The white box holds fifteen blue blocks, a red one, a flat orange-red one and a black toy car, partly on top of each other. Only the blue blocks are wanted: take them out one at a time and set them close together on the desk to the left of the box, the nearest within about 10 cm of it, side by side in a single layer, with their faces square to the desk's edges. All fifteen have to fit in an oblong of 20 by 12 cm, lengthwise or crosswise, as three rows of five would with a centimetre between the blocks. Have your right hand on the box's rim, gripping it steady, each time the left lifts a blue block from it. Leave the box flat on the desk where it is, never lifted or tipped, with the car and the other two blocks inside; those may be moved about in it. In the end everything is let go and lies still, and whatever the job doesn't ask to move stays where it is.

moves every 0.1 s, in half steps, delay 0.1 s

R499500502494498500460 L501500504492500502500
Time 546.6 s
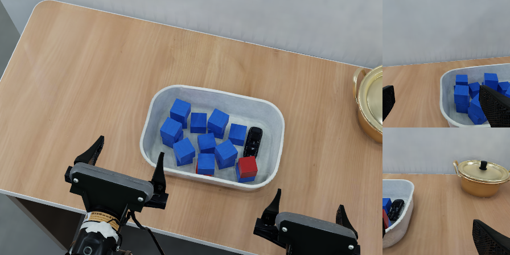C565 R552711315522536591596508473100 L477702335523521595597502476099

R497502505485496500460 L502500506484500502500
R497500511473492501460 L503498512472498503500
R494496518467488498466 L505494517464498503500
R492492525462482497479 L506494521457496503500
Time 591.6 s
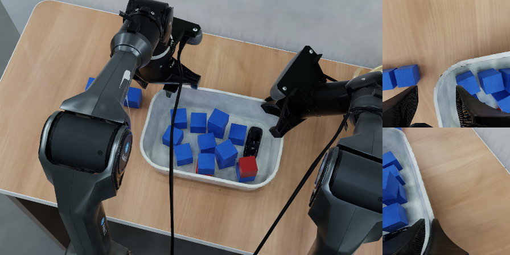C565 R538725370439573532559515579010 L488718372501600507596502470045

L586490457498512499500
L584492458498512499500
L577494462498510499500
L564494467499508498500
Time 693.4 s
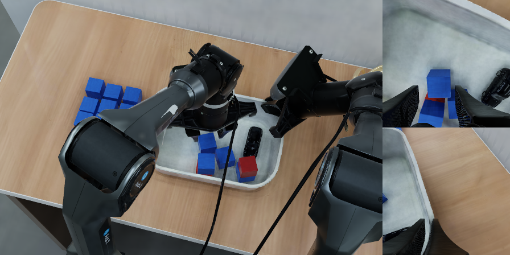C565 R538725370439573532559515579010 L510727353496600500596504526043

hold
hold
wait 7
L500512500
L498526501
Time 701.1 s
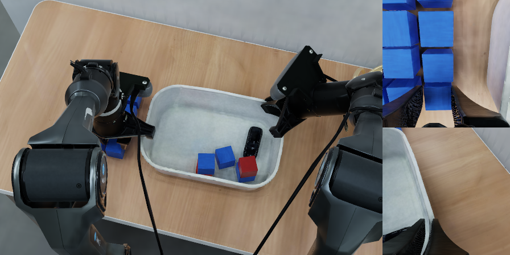C565 R538725370439573532559515579010 L466732351500600499599500483034

L540420486502494499506
L562436476501490498506
L564454475501488498500
L570468474501488496500
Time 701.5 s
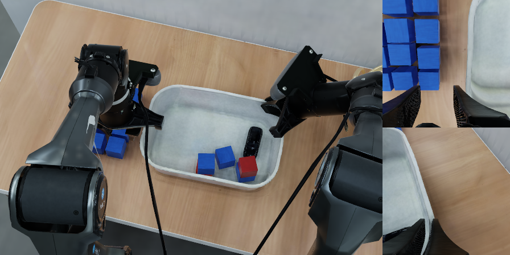C565 R538725370439573532559515579010 L471721350499600499599501485039

L580476473502486493500
L590480471502486491500
L564484477502488491500
L564490475498488492500
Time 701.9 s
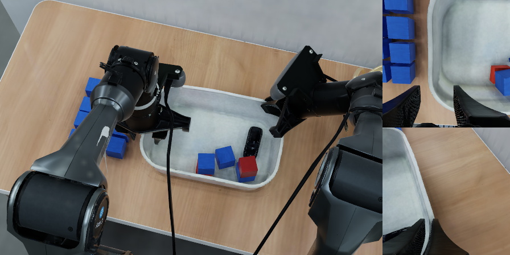C565 R538725370439573532559515579010 L483718347501600500600499490039

L572492473496488491500
L587494469494486491500
L566494477494490493500
L560500476493490496500
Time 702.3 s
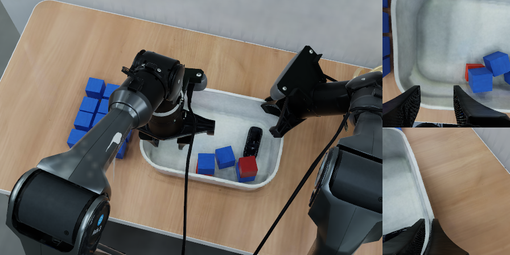C565 R538725370439573532559515579010 L494717344504600500600496496039

L556506477489490497500
L556508477489490497500
L550506479489490499500
L541504481491492498500
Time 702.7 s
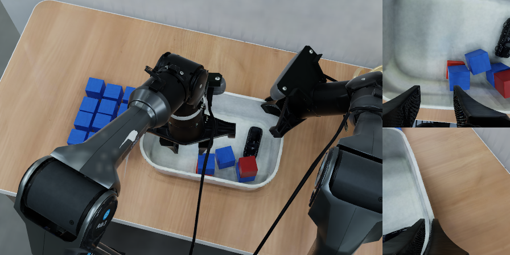C565 R538725370439573532559515579010 L502718342505600496600495500039

L531506486492494500500
L524510488492496502500
L520512489492496502500
L518512489492498502500
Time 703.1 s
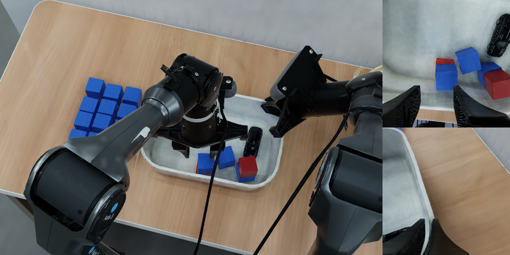C565 R538725370439573532559515579010 L507720340504600493600496502039

L518510489492498502500
L518510489492498502500
L516508490494496502500
L512504491
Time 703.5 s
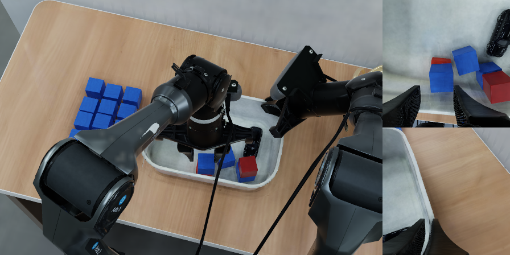C565 R538725370439573532559515579010 L508722340502599490600498503039

L508500492
L509498494
L507496494
L507496494
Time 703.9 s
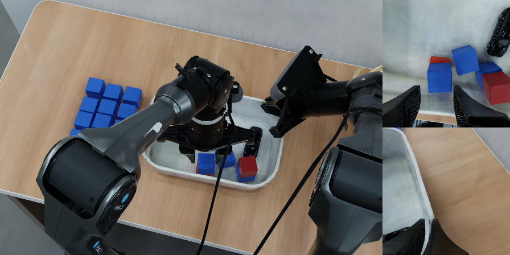C565 R538725370439573532559515579010 L509723339502599490600499504039

L507496494
L507498494
L507498494
L505498495
L505498495
L503498495
L503498497
hold
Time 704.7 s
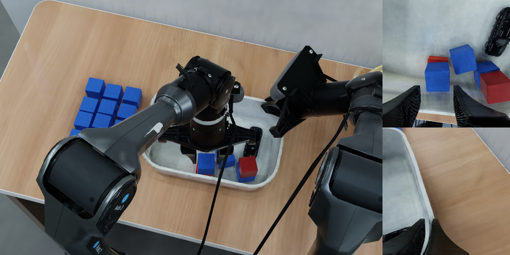C565 R538725370439573532559515579010 L510723339502599489600498504039

hold
L501500496
L501500496
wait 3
L499506496496500501500
L499512496495500503500
L499516496493500506500
L499516496493500506500
L499516496495500503500
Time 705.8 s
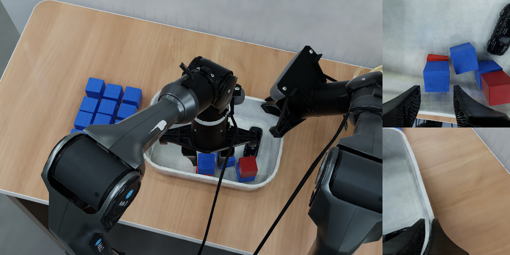C565 R538725370439573532559515579010 L510725338500599486600500505039

L499516498
L499518498499500502500
L499520498499500502500
L499524498499500502500
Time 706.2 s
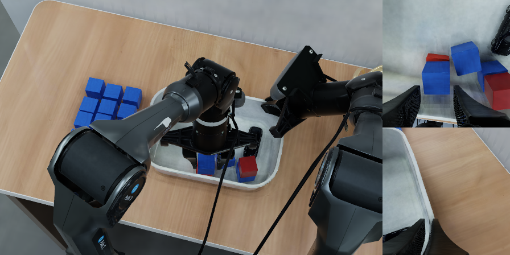C565 R538725370439573532559515579010 L510727337498599483600502505039

L498518499
L498518501
L498520501
L501518502
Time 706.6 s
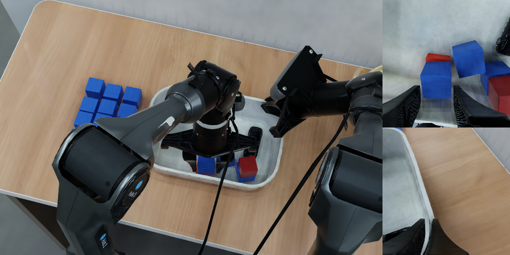C565 R538725370439573532559515579010 L509729337497598482600504505039

L501512502
L501508502
L498506501
L498506501
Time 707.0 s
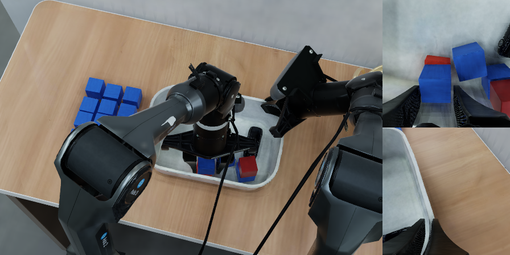C565 R538725370439573532559515579010 L509730337497598482600504505039

L498506501
L500504500
L500504500
L500504500
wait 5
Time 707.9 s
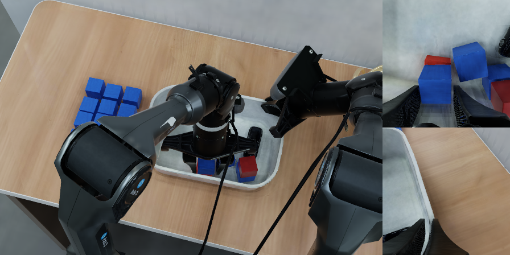C565 R538725370439573532559515579010 L509731337497598482600504505039

L501500502500500500461
L501500502500500500461
L501500502500500500472
L501500502500500500472
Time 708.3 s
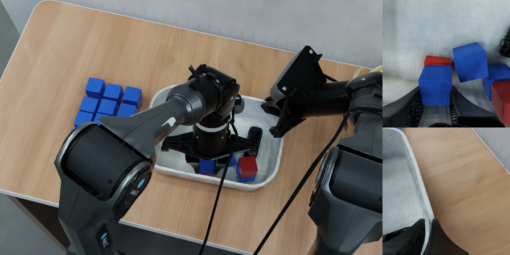C565 R538725370439573532559515579010 L509731337497598482600503505029

L501500502500500500472
L499482502505500497490
L501466502510500491490
L497454503515502486490
L493448504519502485490
L470444506517504487490
L450440507516506490490
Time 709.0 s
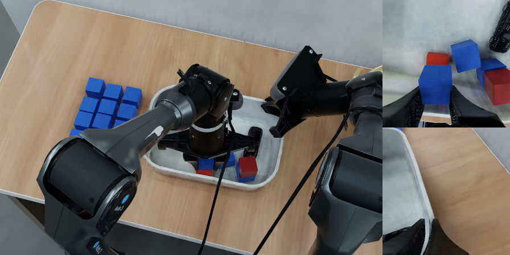C565 R538725370439573532559515579010 L509725337503599489600497504029

L429450506515508494490
L414462504515510500490
L412474502511512503490
L408482503510512508490
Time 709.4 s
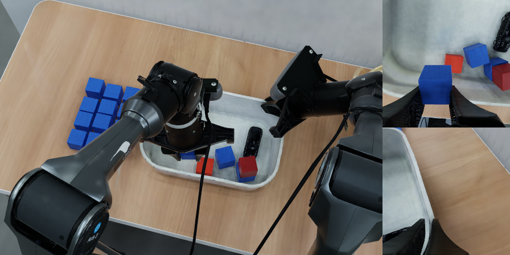C565 R538725370439573532559515579010 L500717339508600498600492502029

L404488504511512510490
L405492502509512510490
L403494502507512513490
L403496502505512513490
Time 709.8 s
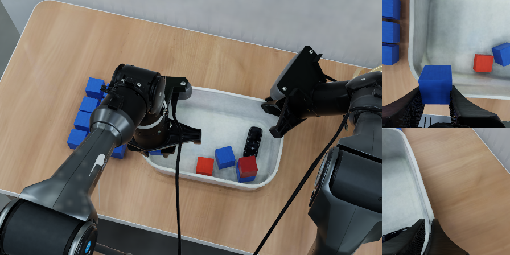C565 R538725370439573532559515579010 L485716340505600503600495497029

L405496502504512514490
L405502500500512515490
L405508500496514516490
L409510499493512514490
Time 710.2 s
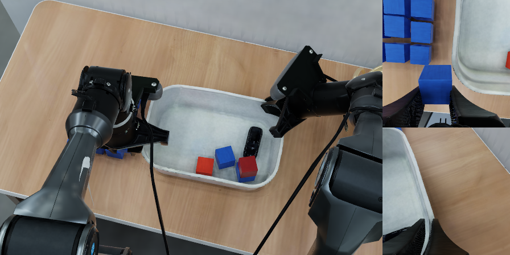C565 R538725370439573532559515579010 L471717341499600504600501492029

L415526499491512513490
L425540499488512509490
L440542499489510507490
L457542501489508505490
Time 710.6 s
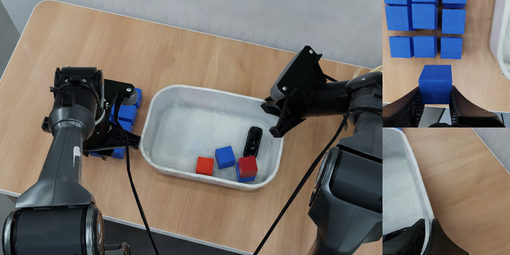C565 R538725370439573532559515579010 L458721340494600498599505487029

L471538501488506503490
L480536501488506501490
L484530500492504500490
L487524499492504500490
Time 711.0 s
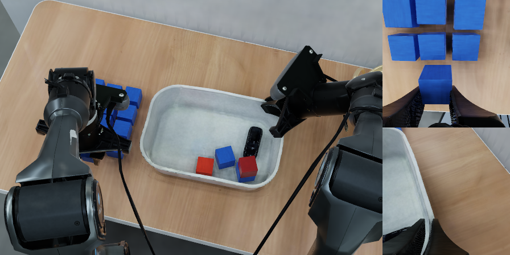C565 R538725370439573532559515579010 L455727340494600492599505485029

L491520498489504499490
L493520498489504499490
L494518500489502499490
L492514502491502498490
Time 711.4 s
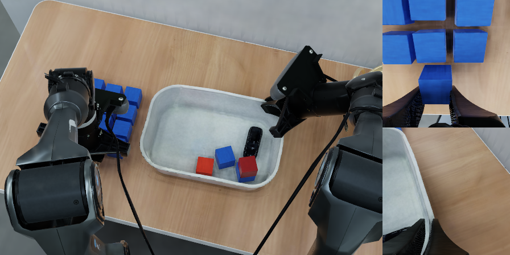C565 R538725370439573532559515579010 L454731339495599486599502483029

L493512504492502500490
L493506506
L493500506
L493498506
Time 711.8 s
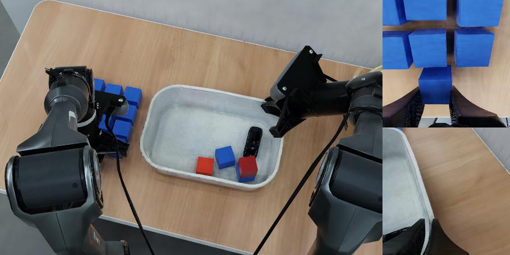C565 R538725370439573532559515579010 L454733340496598482599501483029

L495496503
L495496503
L495496503
L495496503
L495496503
L495496503
L497498503
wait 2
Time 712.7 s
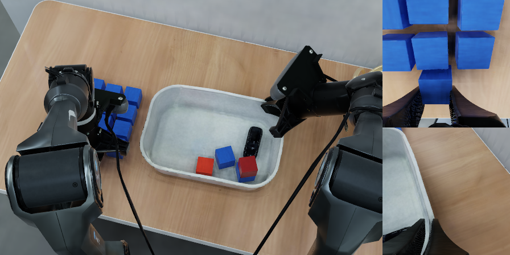C565 R538725370439573532559515579010 L454733340496598483599501483029

hold
L498500499
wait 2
L498506501
L499510504
L499514504
L499514504
L499510504504500499514
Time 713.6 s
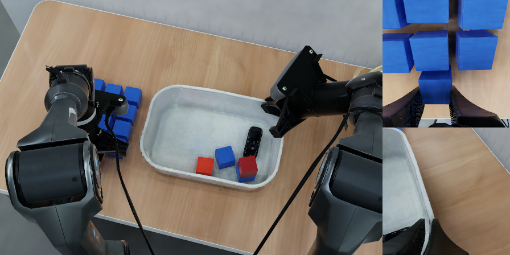C565 R538725370439573532559515579010 L453734340496598481598501483029

L501506504504500499509
L502506499502500499507
L501506498
L501504496
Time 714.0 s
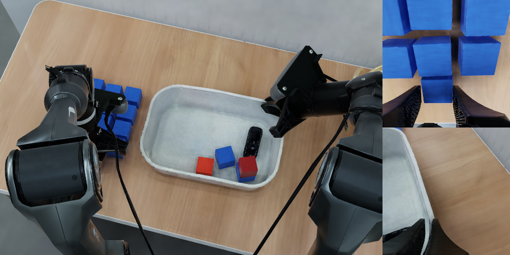C565 R538725370439573532559515579010 L453735341496598483598501482038

L503504495
L503484495
L503462497502500499500
L516440498508506500500
L529424499514512498500
L549432500517522495505
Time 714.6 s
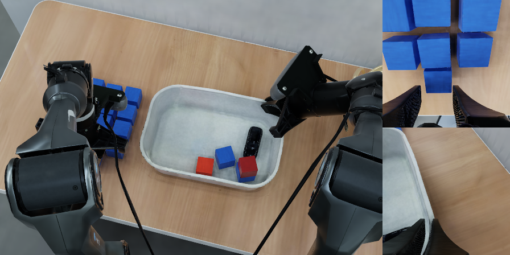C565 R538725370439573532559515579010 L453729341495599485598502481038

L566444499516530492505
L583462501513538488500
L593470501512542484500
L598480502508544483500
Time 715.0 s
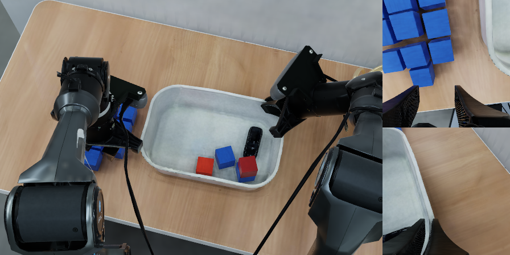C565 R538725370439573532559515579010 L463721342496600494593502464042

L599486501506544484500
L572490500503530489500
L572492498504528491500
L579494500505532488500
